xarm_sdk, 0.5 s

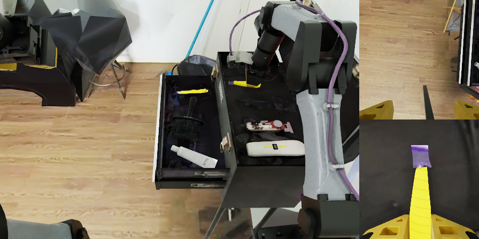R 495 -247 15, 0 17 -99, 97 -25 -5, 15. L 276 271 305, 44 -1 -90, -1 -100 0, 52. Camera -79 45 563, 62 -6 -78, -10 -100 0
right.set_servo_cartesian([494.5, -246.9, 15.1, -177.3, -9.2, 75.4])
right.set_gripper_position(137)
left.set_servo_cartesian([275.9, 271.2, 305.4, 179.9, -26.3, -0.7])
left.set_gripper_position(472)

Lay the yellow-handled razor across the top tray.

right.set_servo_cartesian([497.1, -247.6, 43.4, -178.7, -9.6, 75.6])
right.set_gripper_position(84)
left.set_servo_cartesian([275.9, 271.2, 305.5, 180.0, -26.3, -0.7])
left.set_gripper_position(479)
